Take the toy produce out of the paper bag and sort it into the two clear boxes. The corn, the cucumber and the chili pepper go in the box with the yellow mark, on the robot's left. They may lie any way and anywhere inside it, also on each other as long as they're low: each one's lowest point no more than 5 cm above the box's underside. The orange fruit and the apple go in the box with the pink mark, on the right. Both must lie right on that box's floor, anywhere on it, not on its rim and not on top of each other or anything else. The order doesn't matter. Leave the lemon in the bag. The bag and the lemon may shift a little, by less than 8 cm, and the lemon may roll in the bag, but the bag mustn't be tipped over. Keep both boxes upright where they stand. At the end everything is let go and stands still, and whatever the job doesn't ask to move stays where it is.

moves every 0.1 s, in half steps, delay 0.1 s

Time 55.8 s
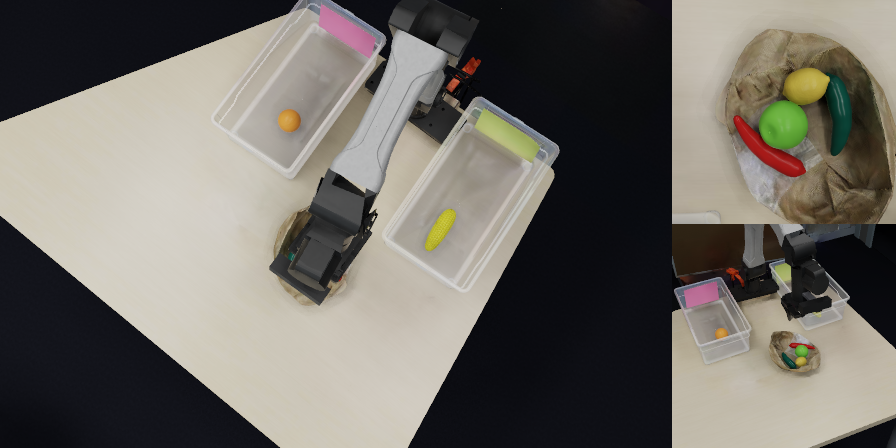C580 R500742288489599490418497557041

R450520503510486487500
R461518508510486487500
R473514507507486488500
R473514503507488488500
R478516506506490490500
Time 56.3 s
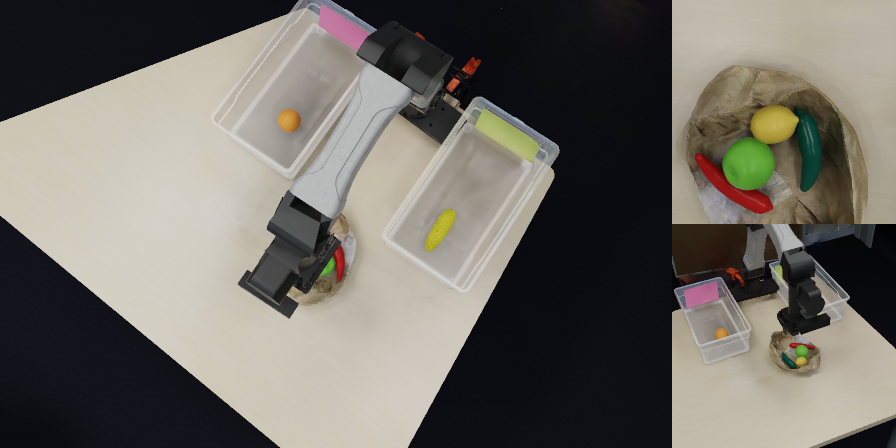C580 R489746286493600494415497553041

R481514510506492490500
R490510513504492489500
R494508510503492490500
R496510511503494490500
R495512509504494489500
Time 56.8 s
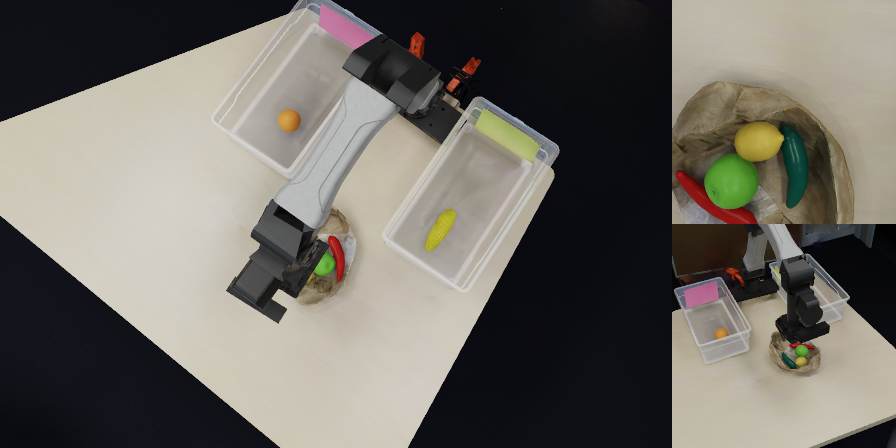C580 R484748285494600495414497551041

R492516509504494489500
R492516509504494489500
R498510511503494490500
R501506510503494490500
R504502509502494492500
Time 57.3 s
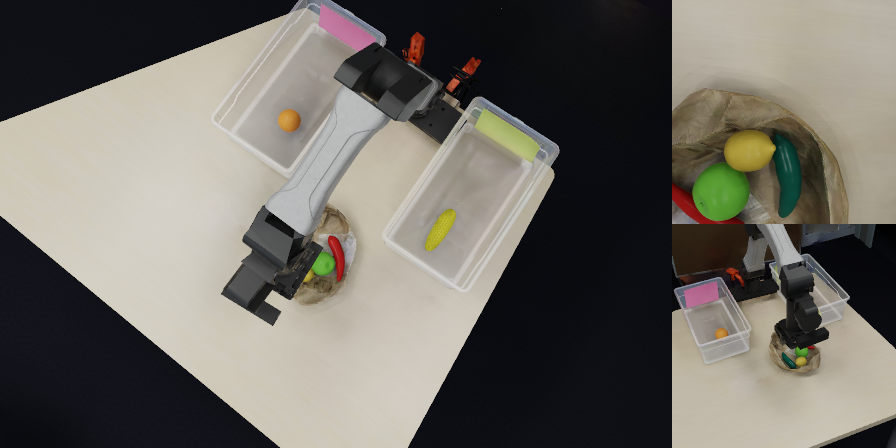C580 R482750285495600497414497551041

R504502509501496491500
R505504512502496492500
R507502511502496492500
R506504510502496492500
R505502507501498494500
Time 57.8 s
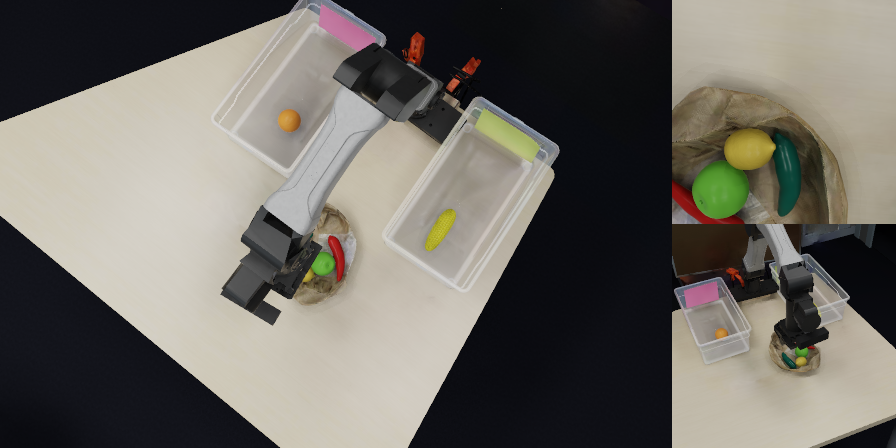C580 R482750286497600497413499549041

R504502505
hold
hold
hold
R494518494494500510488
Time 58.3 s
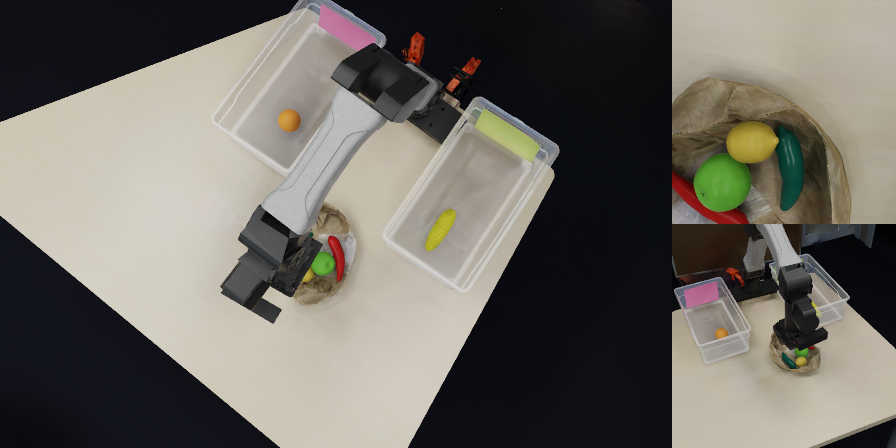C580 R483750286499600498413500549041

R490538490487500518488
R490556490487500523500
R486550488485500526506
R479536476481500528500
R475526472482500527500
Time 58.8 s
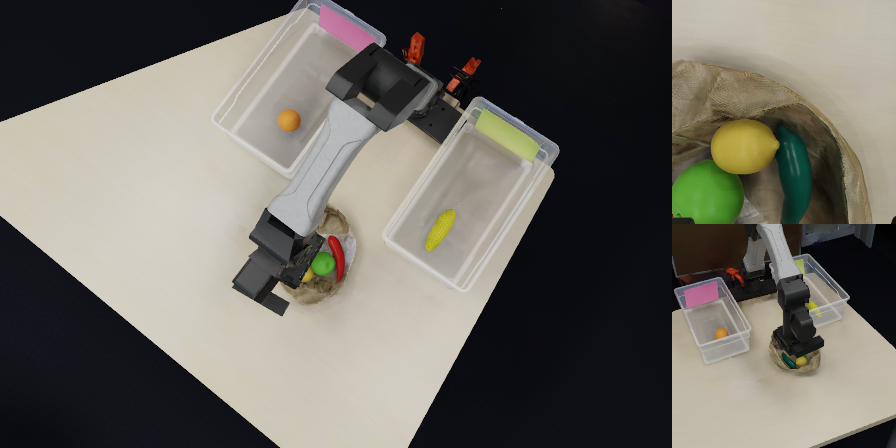C580 R485763290498600499413499549029

R475512472484502523500
R476510474486502520500
R480514479490502517500
R483518486492502514500
R485518489495502513500
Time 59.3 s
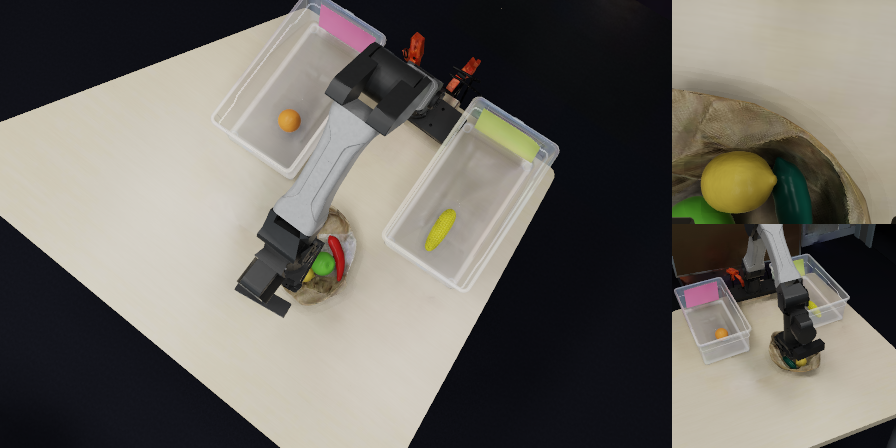C580 R483766287494600494412497548029

R489516491496502511500
R490520494498502511500
R490524494498502511500
R490528494499502509500
R492528498500502507500
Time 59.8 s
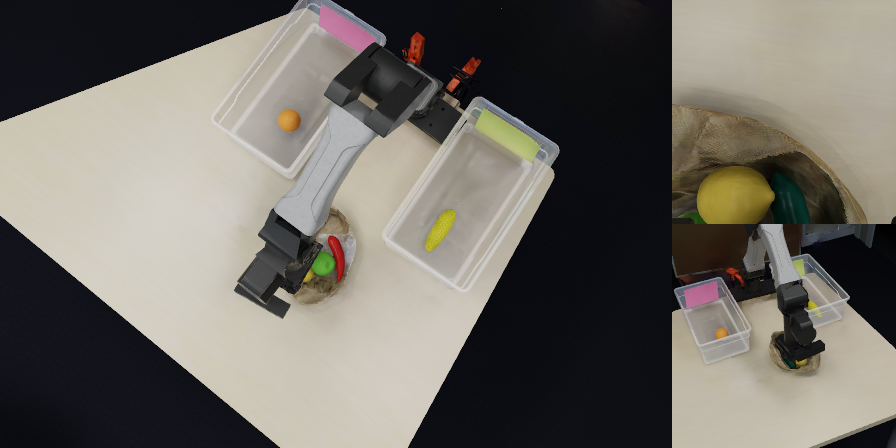C580 R482768286492599491413497548029

R492524498500502507500
R494518499499502509500
R494514499499502509500
R494512499500502507500
R494510499500502507500
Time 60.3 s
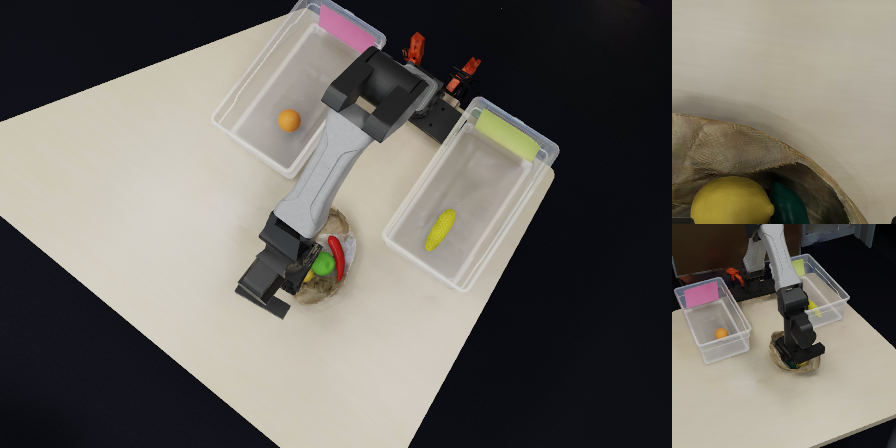C580 R482770286492599492413497548029

R494510499500502507500
R496510500500502507500
R497508501
hold
hold
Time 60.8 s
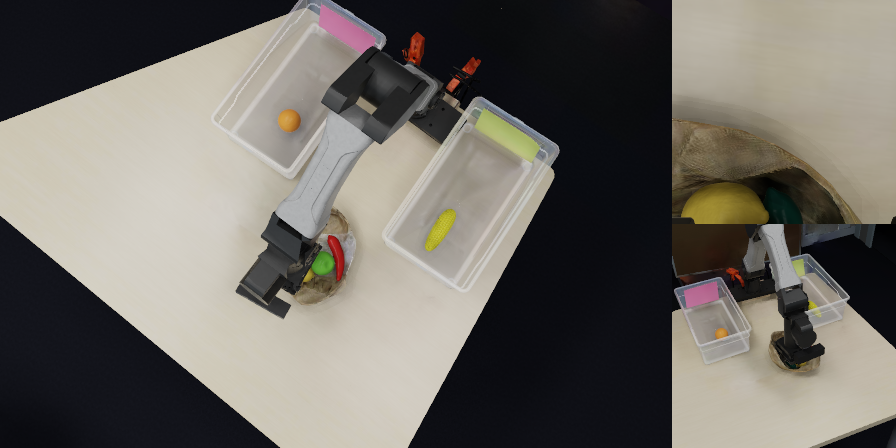C580 R481771286488599492413494548029

hold
hold
hold
R501500498498500499493
R501500498498500499493
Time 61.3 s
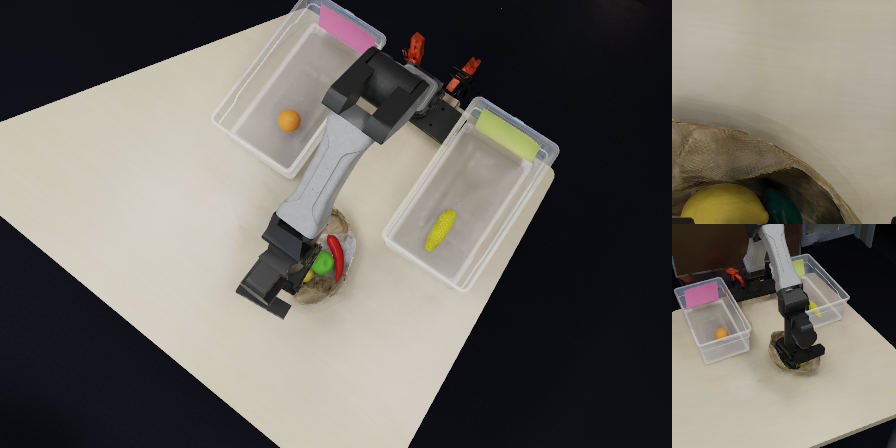C580 R481771286488599492413493549025

R501500498498500499487
R503498499501500498488
R503498502501500498489
R503498502501500498490
R503498502501500498491
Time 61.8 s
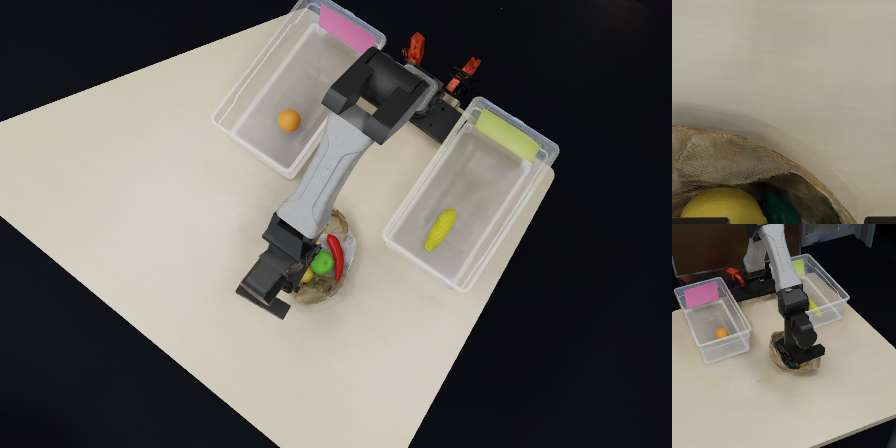C580 R481772286487599492413493549015

R503498502501500498494
R503498502501500498494
hold
hold
hold
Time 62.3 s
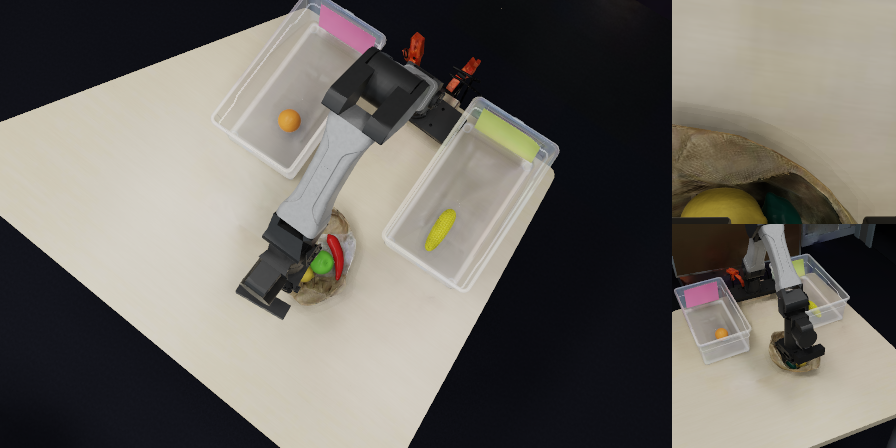C580 R481772286487599492413493549015

hold
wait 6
R510476510504500498490
R519454520507500495490
R520420518
R514386508497500501490
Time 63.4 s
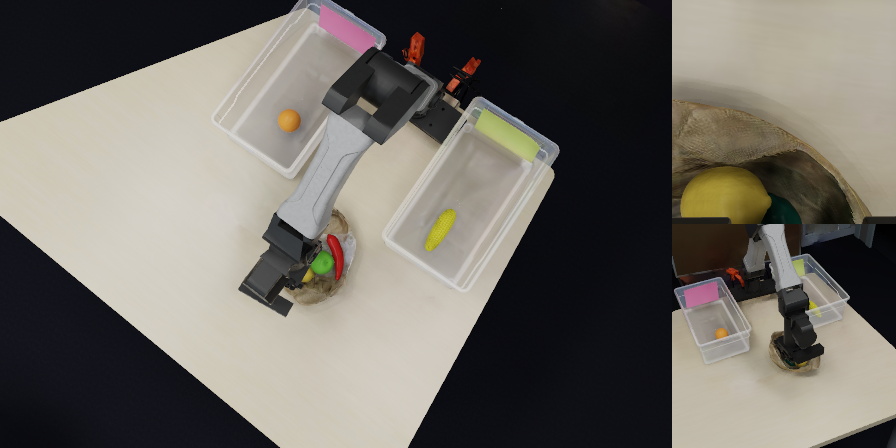C580 R484771289491600497413494549015

R529364505489500507490
R549356507483500509490
R570382519486500508490
R578416529491500504490
R581446540
